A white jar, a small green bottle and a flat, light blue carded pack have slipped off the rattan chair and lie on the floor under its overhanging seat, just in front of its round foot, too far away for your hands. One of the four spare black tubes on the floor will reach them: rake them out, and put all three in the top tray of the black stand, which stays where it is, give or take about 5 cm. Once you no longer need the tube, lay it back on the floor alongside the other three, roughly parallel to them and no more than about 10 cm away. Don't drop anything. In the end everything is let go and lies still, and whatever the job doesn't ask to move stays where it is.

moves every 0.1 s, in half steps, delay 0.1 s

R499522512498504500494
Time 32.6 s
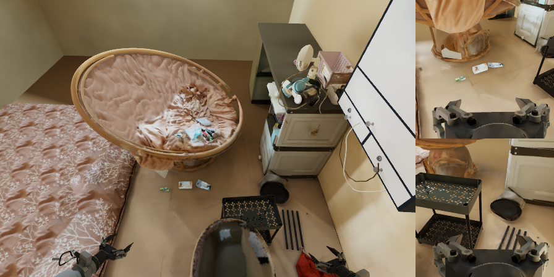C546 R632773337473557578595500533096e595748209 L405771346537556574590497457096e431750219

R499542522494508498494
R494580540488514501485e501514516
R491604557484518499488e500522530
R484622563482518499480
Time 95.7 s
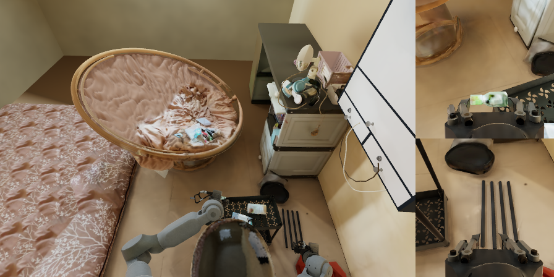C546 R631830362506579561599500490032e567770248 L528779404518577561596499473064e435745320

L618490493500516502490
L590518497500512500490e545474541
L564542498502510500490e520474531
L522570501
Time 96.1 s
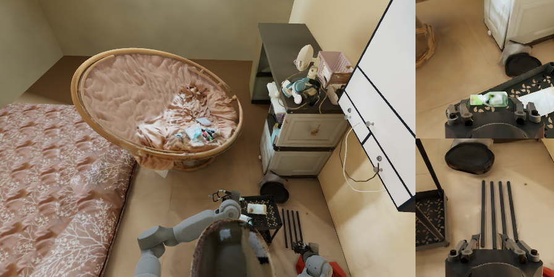C546 R631830362506579561599500490032e567770248 L548783403525576560593499463064e445743327

L510578499
L502572498e494492506
L500558496e493482516
L494526504
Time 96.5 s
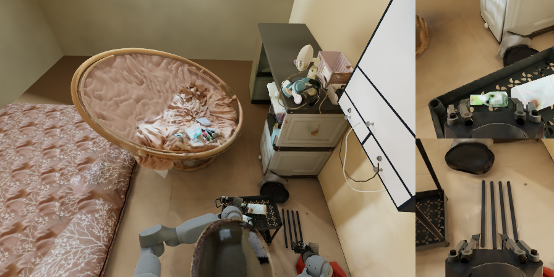C546 R631830362506579561599500490032e567770248 L549795402525576560593499463064e445741328

L494510502
hold
hold
L500500502500500500514
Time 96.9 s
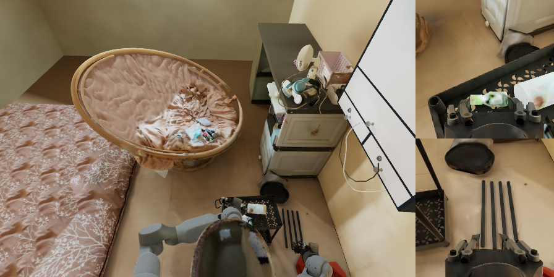C546 R631830362506579561599500490032e567770248 L549795402524576560593499463064e445740329

L500500502500500500514
L500500502500500500512
hold
hold
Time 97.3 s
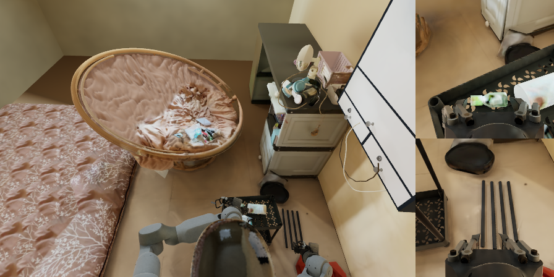C546 R631830362506579561599500490032e567770248 L549795402524576560593499463077e444740329

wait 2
L500480496
L497458490
L489422483e477466523
L479402477e466454530
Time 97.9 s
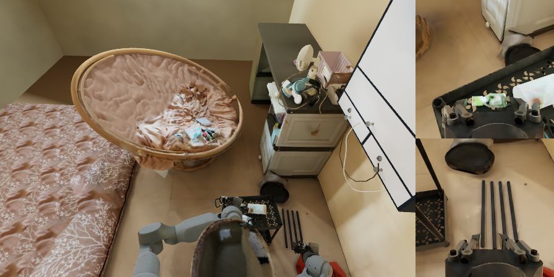C546 R631830362506579561599500490032e567770248 L547788400524577559593499464077e441738330

L446406475
L420428465
L402446468
L408454465e397446482
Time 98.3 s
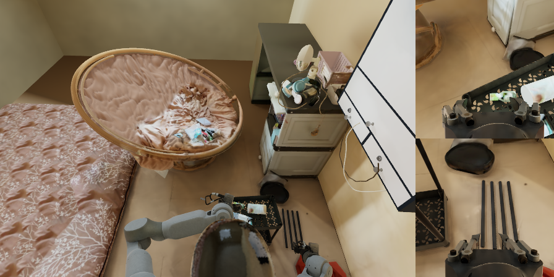C546 R631830362506579561599500490032e567770248 L532773395524577560593500463077e428730331

L430472472e417442493
L453478483
L483492485
L496498494e492488502
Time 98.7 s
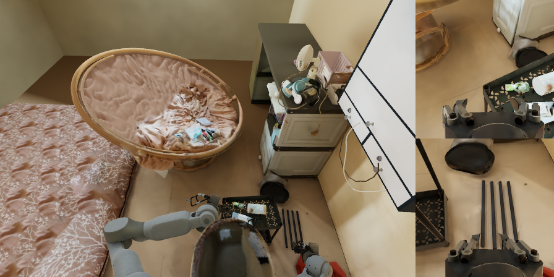C546 R631830362506579561599500490032e567770248 L520769391524576560593500463077e415723329

Le498490506
hold
hold
hold
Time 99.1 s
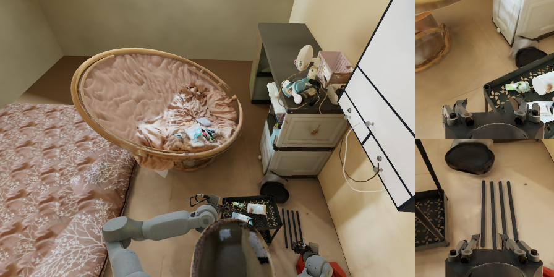C546 R631830362506579561599500490032e567770248 L521768391524576560593499463077e414722329

hold
hold
hold
hold
